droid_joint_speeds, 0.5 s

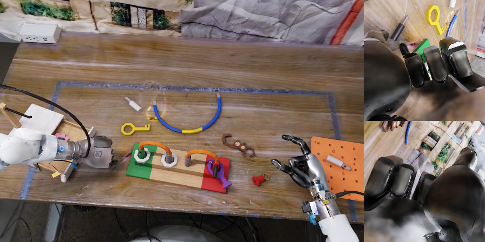R joints -86 -48 -2 -93 37 34 7, 467 -278 168, 41 91 8, -91 39 14, 80, tips -10 -119 246, -11 -216 246, 9 -146 145, 33 -145 138, 48 -147 128. L joints 39 74 33 -102 97 -45 27, 466 260 41, 48 10 -87, 20 -98 0, 26, tips -36 151 231, -35 185 230, -13 155 133, 7 158 128, 24 168 121. Camera -8 -32 1105, 51 4 -86, 8 -100 0

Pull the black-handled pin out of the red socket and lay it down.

[0.23, -0.06, -0.05, 0.27, -0.50, 0.36, 0.08, 0.34, 0.005, -0.013, 0.000, 0.006, 0.019, 0.002, 0.000, 0.000, 0.000, 0.000, 0.000, 0.000, 0.000, 0.000, 0.000, 0.10, -0.07, -0.17, 0.01, 0.07, -0.08, 0.02, 0.70, 0.000, 0.000, 0.000, 0.000, 0.000, 0.000, 0.000, 0.000, 0.000, 0.000, 0.000, 0.000, 0.000, 0.000, 0.000]
